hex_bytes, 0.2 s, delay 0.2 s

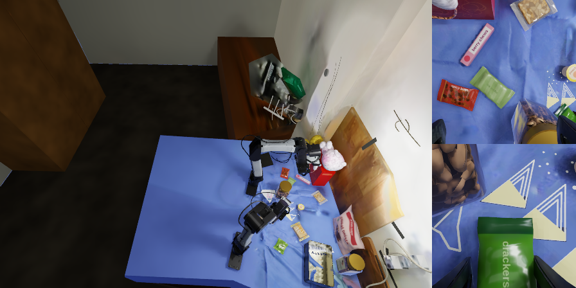R 428 1369 546, 50 71 49, 69 0 -72, 46. L 542 1143 715, 33 94 -2, -3 -1 -100, 85. Camera 1382, 0 78 62, 100 0 0

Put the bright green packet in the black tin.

7FB7FB800800800800A287B47AA8F587079D6A53CC
